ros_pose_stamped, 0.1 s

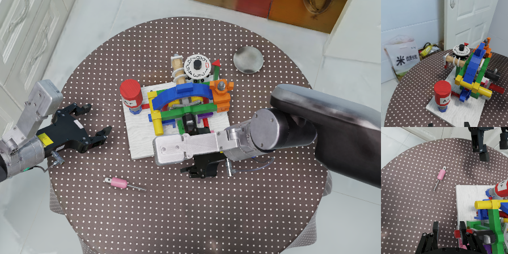R 377 16 147, 2 56 -83, 96 22 18, 35. L 440 196 137, 58 -57 -57, -69 -72 2, 53. Camera 123 -6 1075, 32 2 -95, 6 -100 0
right_pose: {position: {x: 0.3771, y: 0.0160, z: 0.1475}, orientation: {x: -0.575, y: -0.763, z: -0.242, w: 0.167}}
right_gripper: {position: 0.0351}
left_pose: {position: {x: 0.4398, y: 0.1958, z: 0.1368}, orientation: {x: 0.824, y: -0.327, z: 0.425, w: 0.179}}
left_gripper: {position: 0.0532}

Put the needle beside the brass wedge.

right_pose: {position: {x: 0.3584, y: 0.0605, z: 0.1037}, orientation: {x: -0.644, y: -0.687, z: -0.269, w: 0.204}}
right_gripper: {position: 0.0343}
left_pose: {position: {x: 0.3975, y: 0.2296, z: 0.1740}, orientation: {x: 0.858, y: -0.330, z: 0.366, w: 0.144}}
left_gripper: {position: 0.0537}
